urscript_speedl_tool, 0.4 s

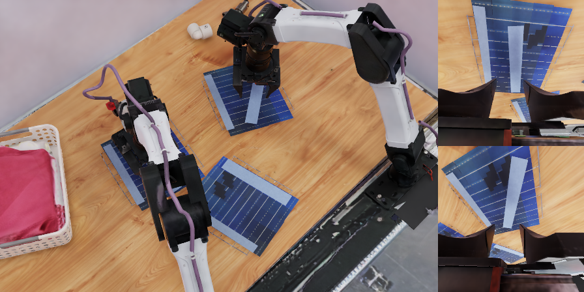R 87 1125 871, -3 97 23, 100 3 0, 61. L -161 1141 671, -19 95 25, 81 1 59, 65. Camera 1186, 0 85 53, 100 0 0

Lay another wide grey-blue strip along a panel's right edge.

speedl(in_tool([0.036, -0.003, 0.045, -0.08, 0.00, 0.23]), a=5) # right
rq_move(75) # right
speedl(in_tool([-0.008, 0.013, 0.022, 0.02, 0.01, -0.02]), a=5) # left
rq_move(68) # left
